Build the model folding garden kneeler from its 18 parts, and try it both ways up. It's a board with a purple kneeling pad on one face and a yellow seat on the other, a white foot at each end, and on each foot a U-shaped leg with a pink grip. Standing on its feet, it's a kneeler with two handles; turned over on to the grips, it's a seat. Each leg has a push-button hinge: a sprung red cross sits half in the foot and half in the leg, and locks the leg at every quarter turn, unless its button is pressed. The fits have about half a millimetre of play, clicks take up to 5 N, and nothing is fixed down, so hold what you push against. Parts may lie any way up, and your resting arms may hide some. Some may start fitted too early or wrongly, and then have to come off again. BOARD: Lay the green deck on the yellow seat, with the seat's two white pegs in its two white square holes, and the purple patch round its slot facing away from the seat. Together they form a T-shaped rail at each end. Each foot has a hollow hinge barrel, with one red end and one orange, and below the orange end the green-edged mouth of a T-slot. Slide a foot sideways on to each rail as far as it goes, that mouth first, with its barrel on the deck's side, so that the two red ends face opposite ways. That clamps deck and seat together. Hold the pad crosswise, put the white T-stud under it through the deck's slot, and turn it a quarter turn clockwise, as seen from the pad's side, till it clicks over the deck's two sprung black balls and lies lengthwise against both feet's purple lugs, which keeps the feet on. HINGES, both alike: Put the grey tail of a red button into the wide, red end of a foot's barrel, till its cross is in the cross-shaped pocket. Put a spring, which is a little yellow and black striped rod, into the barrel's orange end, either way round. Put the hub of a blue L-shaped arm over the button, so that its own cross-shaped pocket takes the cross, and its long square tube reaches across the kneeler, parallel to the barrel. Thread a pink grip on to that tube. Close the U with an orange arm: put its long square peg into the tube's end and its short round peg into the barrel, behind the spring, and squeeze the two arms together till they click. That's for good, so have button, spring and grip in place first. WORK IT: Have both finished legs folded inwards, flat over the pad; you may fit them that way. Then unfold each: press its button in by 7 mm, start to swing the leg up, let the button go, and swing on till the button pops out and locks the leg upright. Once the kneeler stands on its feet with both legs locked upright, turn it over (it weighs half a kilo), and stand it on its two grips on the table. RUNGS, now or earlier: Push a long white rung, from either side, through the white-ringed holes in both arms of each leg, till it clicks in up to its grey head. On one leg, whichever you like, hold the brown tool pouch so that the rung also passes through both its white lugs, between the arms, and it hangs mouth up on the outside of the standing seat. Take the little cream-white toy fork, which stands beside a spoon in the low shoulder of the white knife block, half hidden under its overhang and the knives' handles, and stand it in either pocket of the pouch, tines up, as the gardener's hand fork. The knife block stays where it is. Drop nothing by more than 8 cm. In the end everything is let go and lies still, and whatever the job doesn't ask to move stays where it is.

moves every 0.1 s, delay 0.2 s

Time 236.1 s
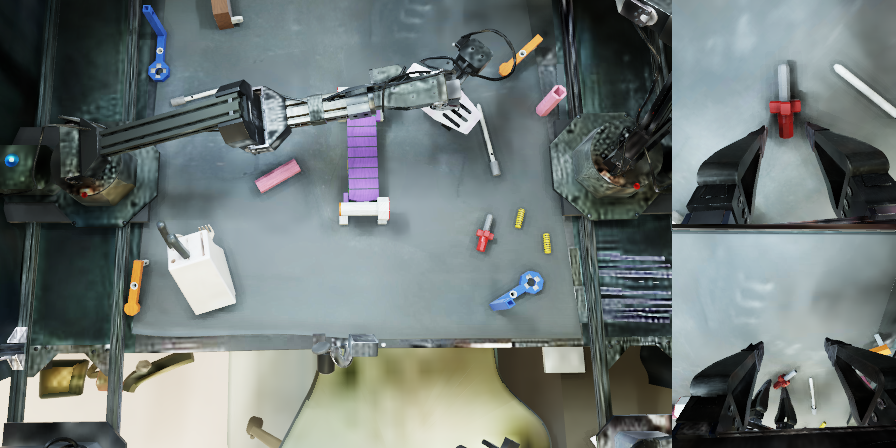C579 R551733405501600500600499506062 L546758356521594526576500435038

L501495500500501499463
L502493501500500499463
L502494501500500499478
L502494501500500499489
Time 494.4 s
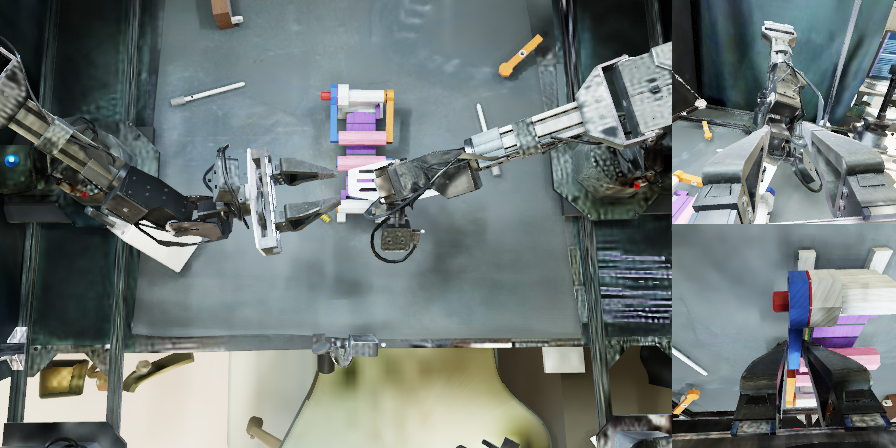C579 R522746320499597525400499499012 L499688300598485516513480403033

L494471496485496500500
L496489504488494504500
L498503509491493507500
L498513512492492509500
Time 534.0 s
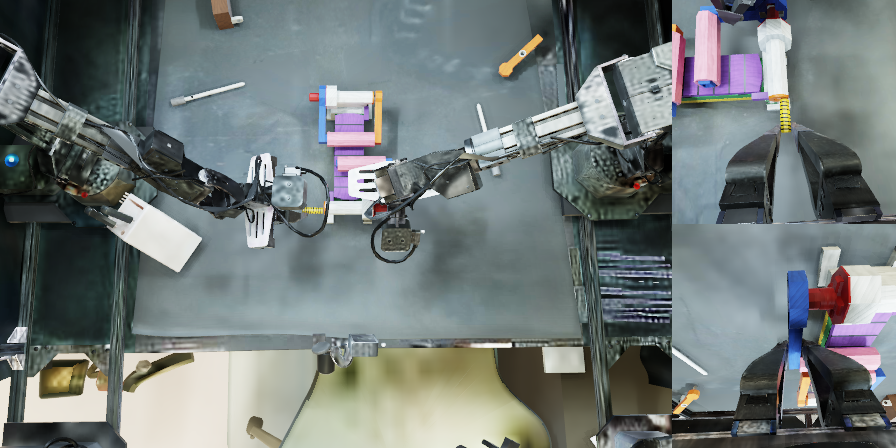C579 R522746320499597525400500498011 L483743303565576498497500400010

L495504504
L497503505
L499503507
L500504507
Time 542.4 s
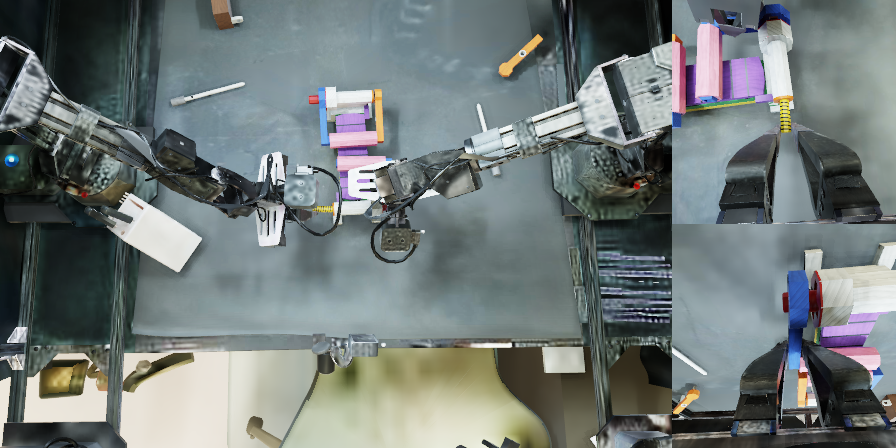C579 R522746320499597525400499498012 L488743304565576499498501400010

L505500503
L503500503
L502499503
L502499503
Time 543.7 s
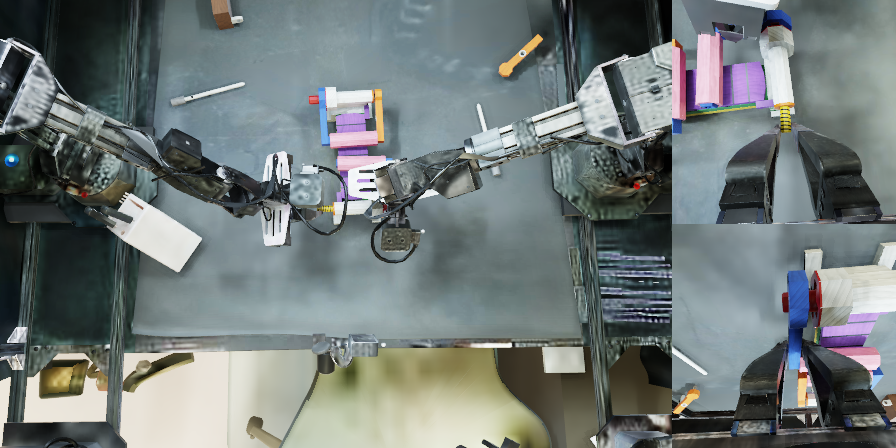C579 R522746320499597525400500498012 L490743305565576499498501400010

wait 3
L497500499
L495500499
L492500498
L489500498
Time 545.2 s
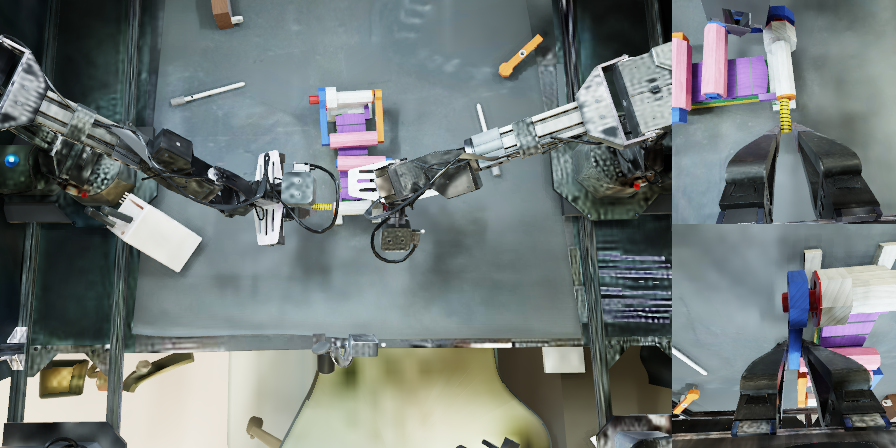C579 R522746320499597525400499498012 L487742305566575500500501400010

L492503497
L493503497
L493503497
L494502497
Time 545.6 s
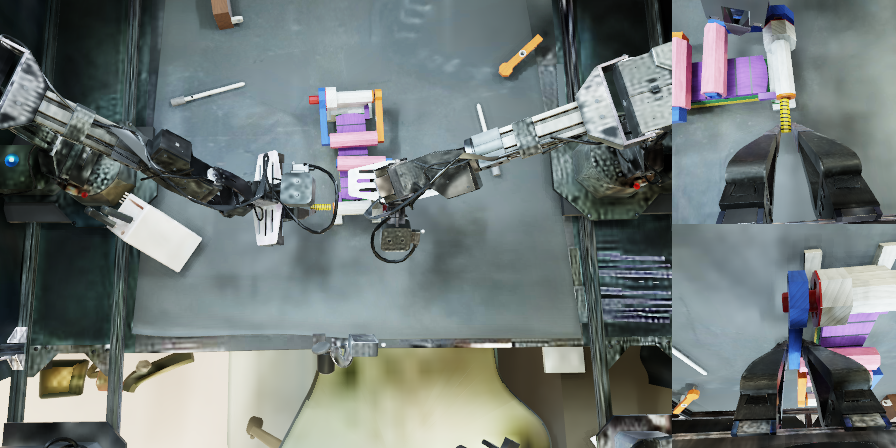C579 R522746320499597525400499498012 L486743305566575500500501400010

L496501497
L498501499
hold
hold
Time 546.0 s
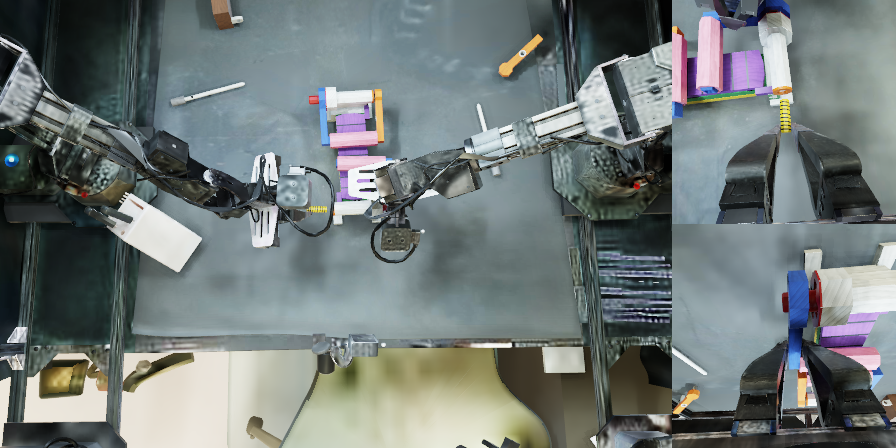C579 R522746320499597525400499498012 L485743304565576500499501400010

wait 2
L501500500500499499492
L502500500500497499492
L503500499500497500492
L504500499500497500492
L505501499500497500492
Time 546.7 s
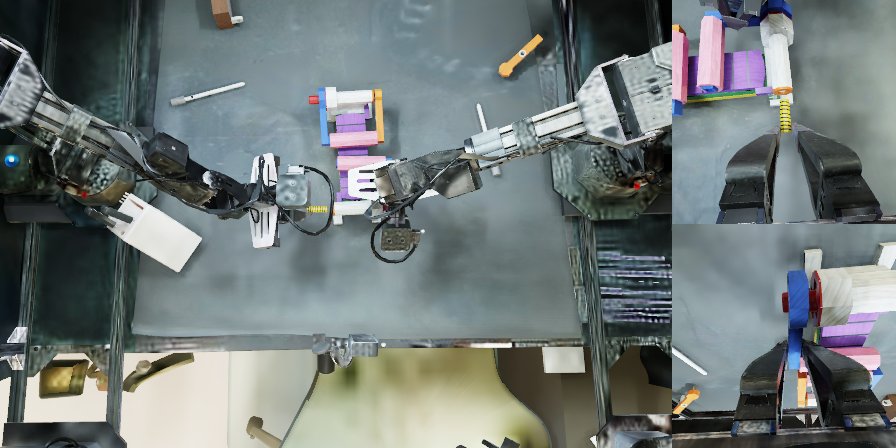C579 R522746320499597525400499498012 L485743304566575501501500400010

L507499498
L508499499
L508498499
L507499499
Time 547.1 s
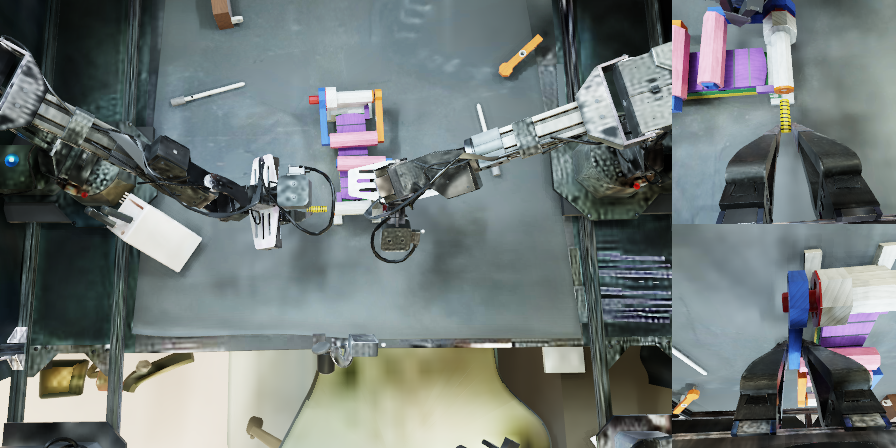C579 R522746320499597525400499498012 L485743304565576502503500400010

L506499500
L505499500
L505499500
L505499500
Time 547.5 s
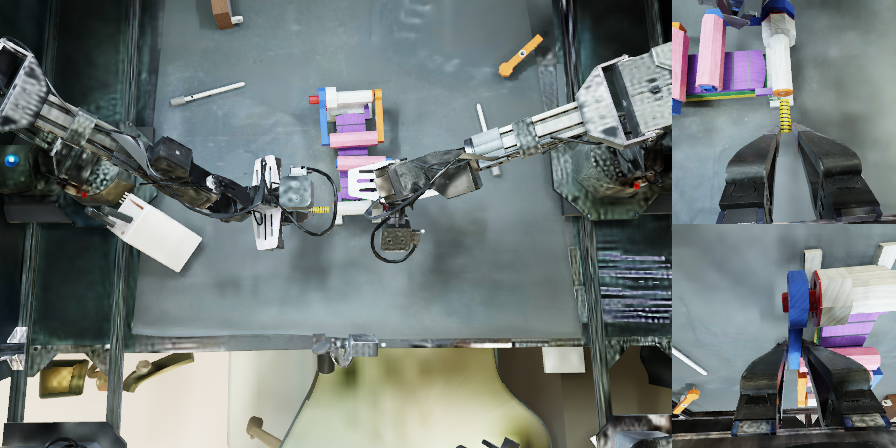C579 R522746320499597525400499498012 L486743304565576502503500400010

L503499500
L503498500
hold
hold
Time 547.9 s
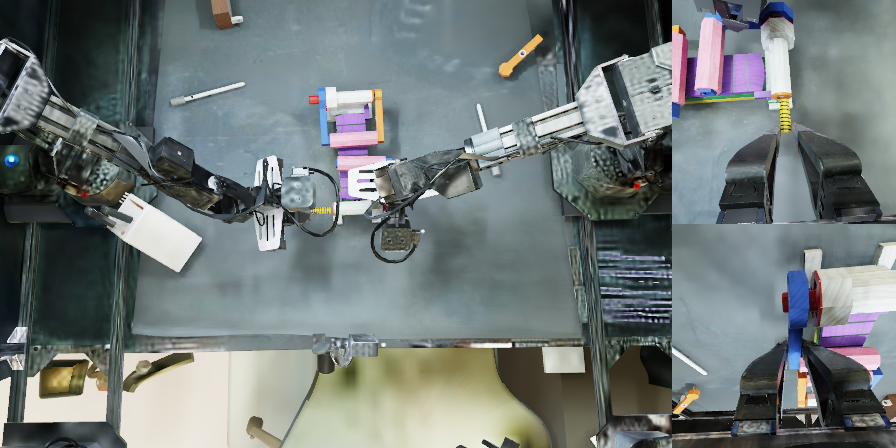C579 R522746320499597525400499498012 L487743303566575502503500400010

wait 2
L499500502
hold
L497501501
L497501501
L497501501
L497501501
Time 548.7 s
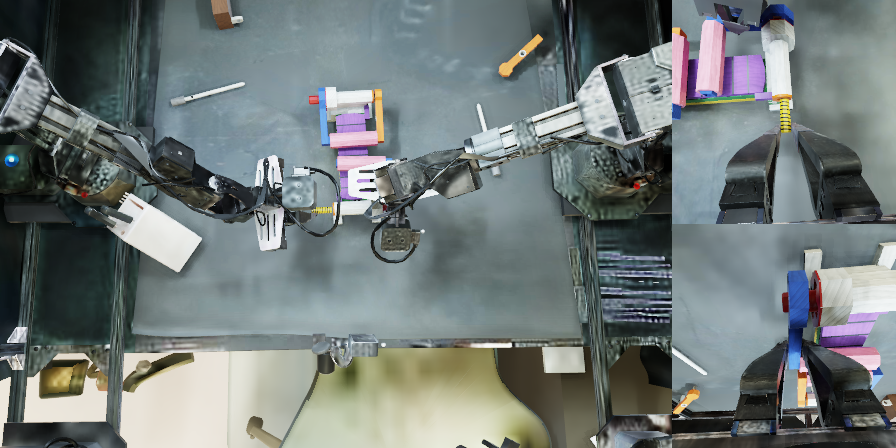C579 R522746320499597525400499498012 L487743304566575502503500400010

L498501501
L499501501
L500501501
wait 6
L500501500
L501500501
L502500502
L502499501
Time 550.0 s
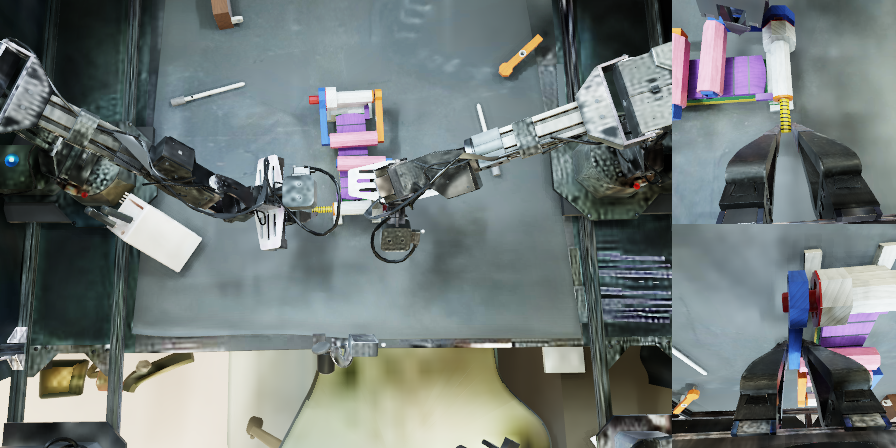C579 R522746320499597525400499498012 L487743304566575502504500400010

L502498499
L502498496
L502499496
L503501495
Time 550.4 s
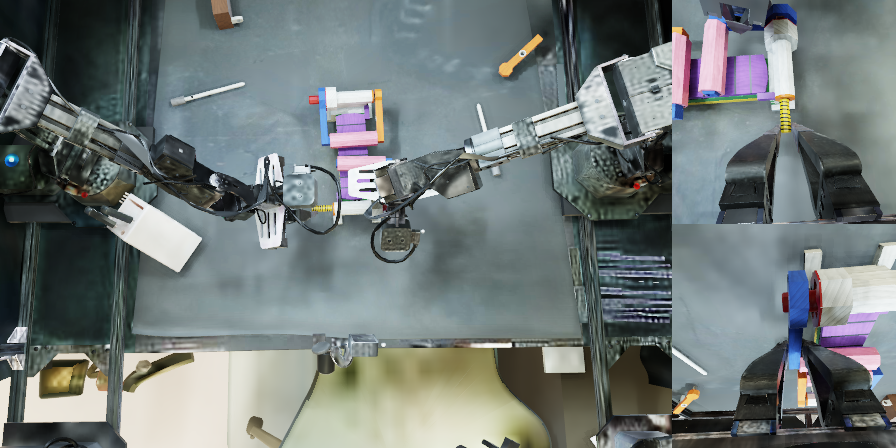C579 R522746320499597525400499498012 L487743304565576503504500400010

L503501496
L503501498
L503499499
L502499501
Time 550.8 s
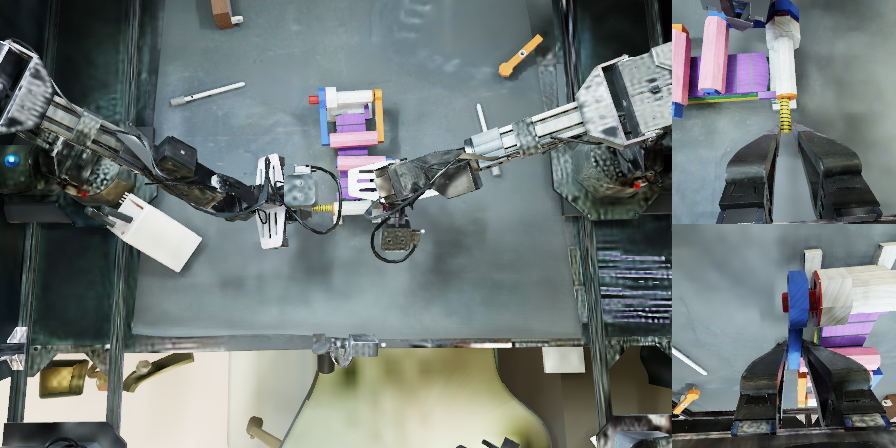C579 R522746320499597525400499498012 L487744305565576503504500400010

L503497502
L502496502
L502495500
L503493498
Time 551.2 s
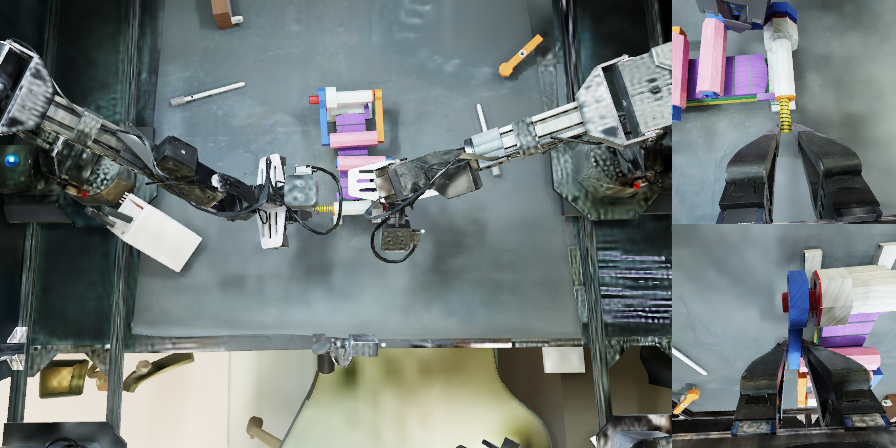C579 R522746320499597525400499498012 L488744305565576502503500400010

L503494495
L504495492
L504497493
L503499494
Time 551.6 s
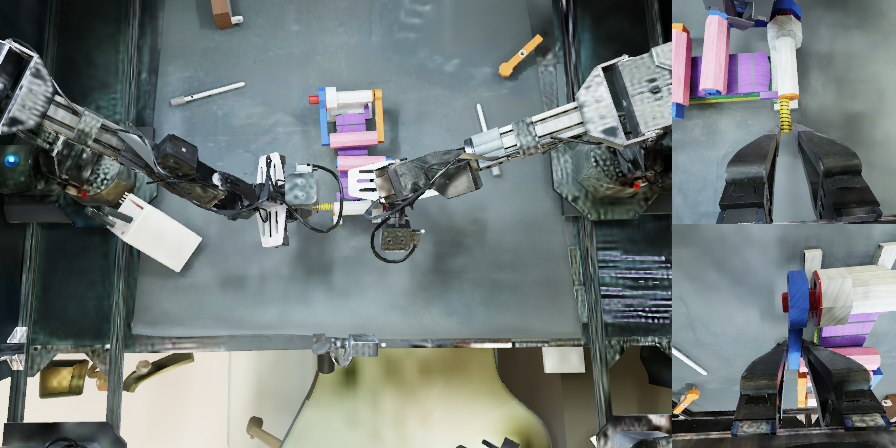C579 R522746320499597525400499498012 L487744305564576503504501400010

L504499496
L503500497
L503498498
L503496497
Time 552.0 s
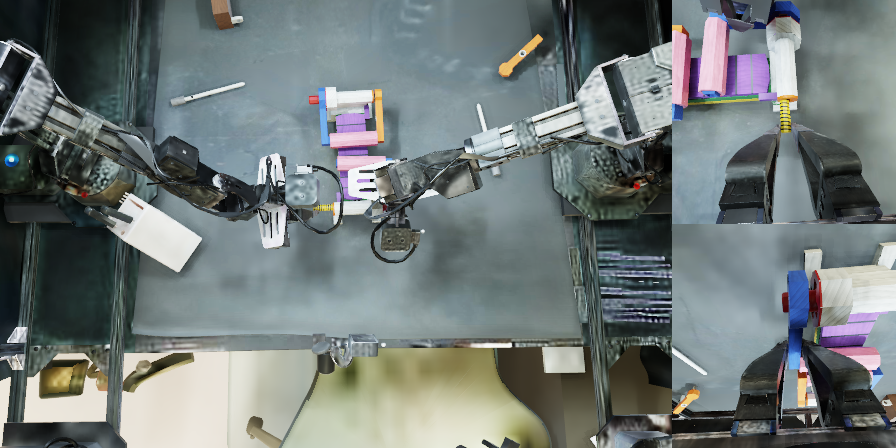C579 R522746320499597525400499498012 L488744305565576503504501400010

L504496498
L506496498
L509496498
L511496498
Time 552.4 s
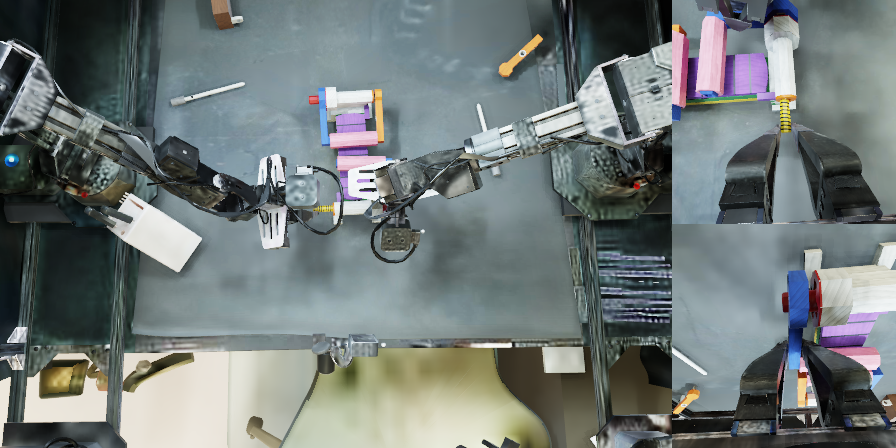C579 R522746320499597525400499498012 L488744305565576503504500400010

L510496499
L511497500
L511497500
L511497499
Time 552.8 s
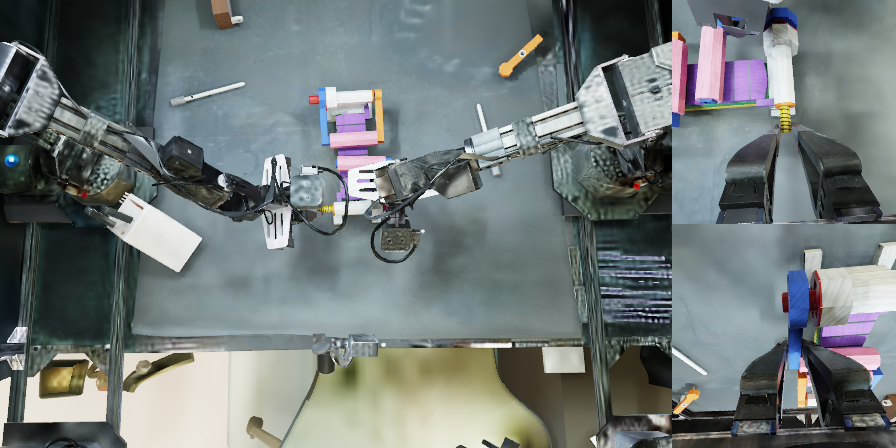C579 R522746320499597525400499498012 L490744304565576503503500400010

L509497499
L508497499
L506497500
L505497500
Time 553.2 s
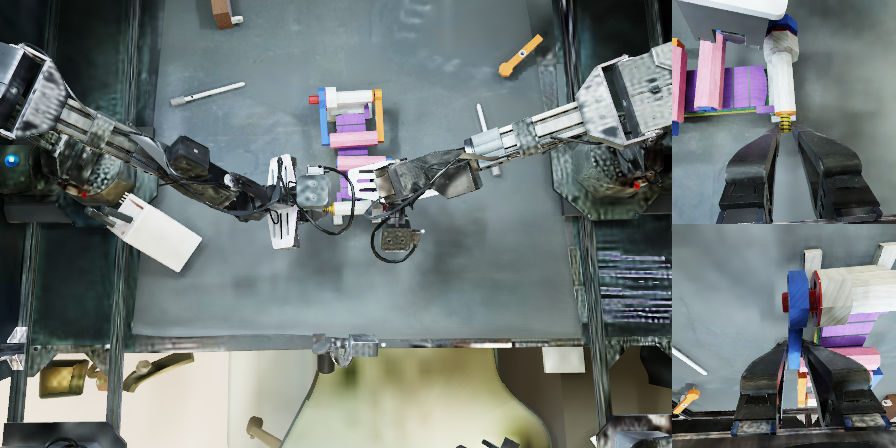C579 R522746320499597525400499498012 L492744304565576503504500400010

L505497500
L505497500
L505496500
L503497500
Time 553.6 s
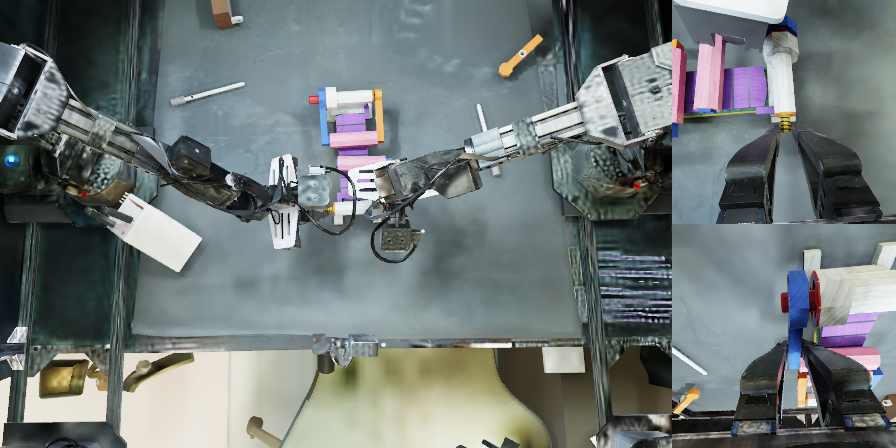C579 R522746320499597525400500498012 L493744304565576502504500400010

L503497500
L502498500
hold
hold
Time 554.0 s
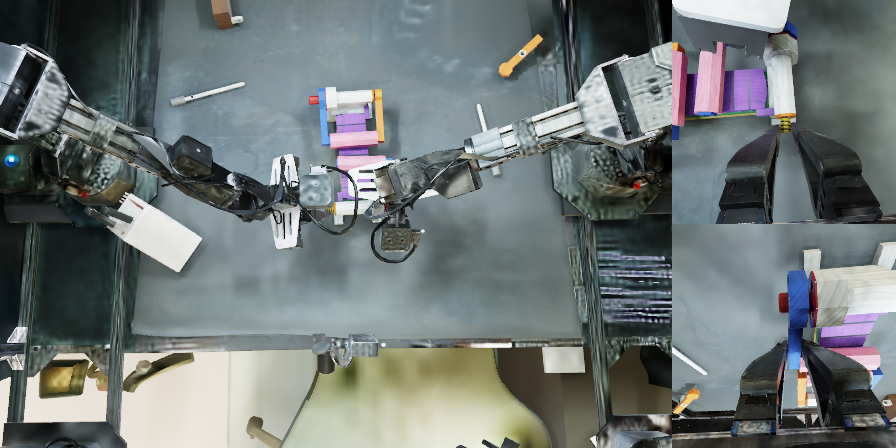C579 R522746320499597525400500498012 L493744304565576502504500400010

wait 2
R499500500
R498500500500499500490
R497500501500497499490
R497500501501496498490
R495500501501496497490
R495501501501496497490
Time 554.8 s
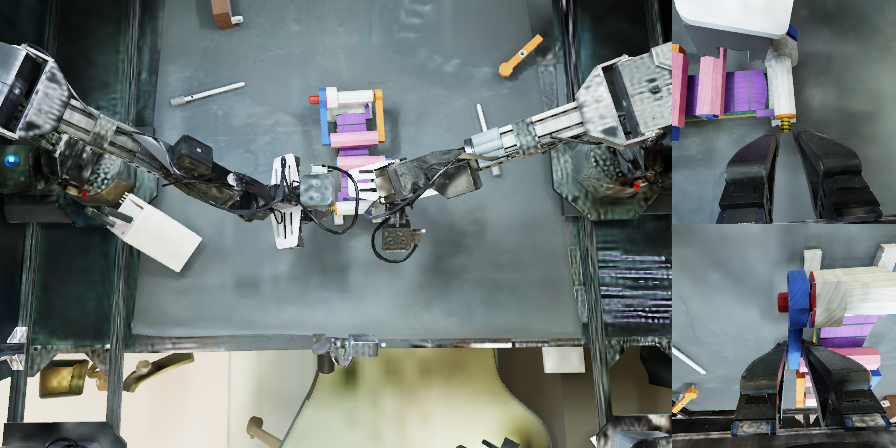C579 R522746320499597525400500496012 L494743304566575502504500400010

R495501501501497498490
R496501502
R497500501
R498501501
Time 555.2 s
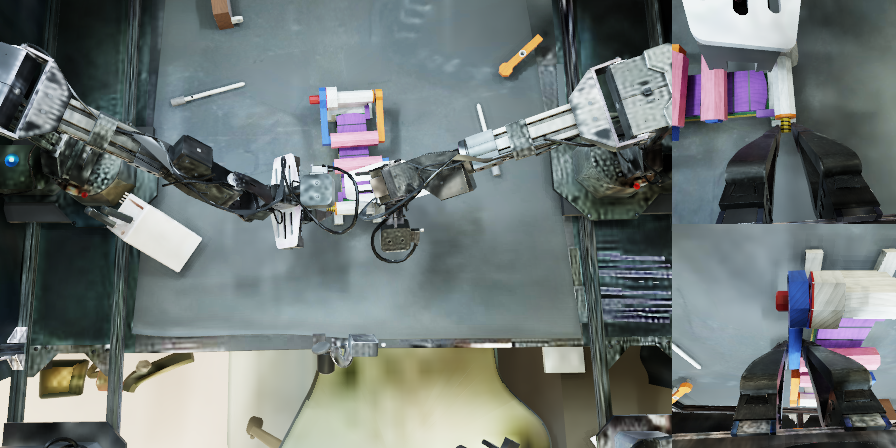C579 R521746320501597526400503492012 L494743304566575502504500400010

R498501501
R498501501
R498500501
hold
hold
